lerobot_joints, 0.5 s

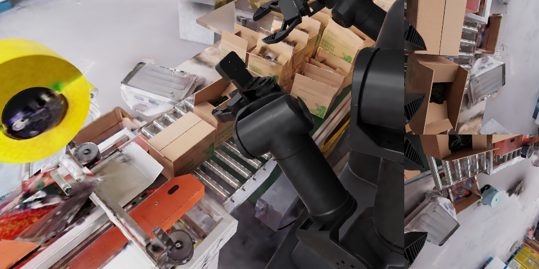R joints 5 -30 -11 -122 16 24 63, 478 -266 275, 64 52 -57, 77 -49 41, 83. L joints 13 1 -8 -146 56 76 46, 373 58 230, 70 -28 -66, -11 -95 29, 61. Camera 42 565 779, 42 -52 -74, -78 -63 0
{"right_j1.pos": 5.3, "right_j2.pos": -29.8, "right_j3.pos": -10.7, "right_j4.pos": -122.0, "right_j5.pos": 15.6, "right_j6.pos": 24.4, "right_j7.pos": 63.3, "right_grip.pos": 88, "left_j1.pos": 13.4, "left_j2.pos": 1.2, "left_j3.pos": -7.5, "left_j4.pos": -145.6, "left_j5.pos": 55.7, "left_j6.pos": 76.1, "left_j7.pos": 46.0, "left_grip.pos": 65}

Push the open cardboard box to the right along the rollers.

{"right_j1.pos": 3.8, "right_j2.pos": -32.2, "right_j3.pos": -8.9, "right_j4.pos": -119.3, "right_j5.pos": 15.2, "right_j6.pos": 18.9, "right_j7.pos": 64.3, "right_grip.pos": 87, "left_j1.pos": 14.6, "left_j2.pos": 3.1, "left_j3.pos": -11.6, "left_j4.pos": -143.2, "left_j5.pos": 63.7, "left_j6.pos": 72.1, "left_j7.pos": 54.1, "left_grip.pos": 64}
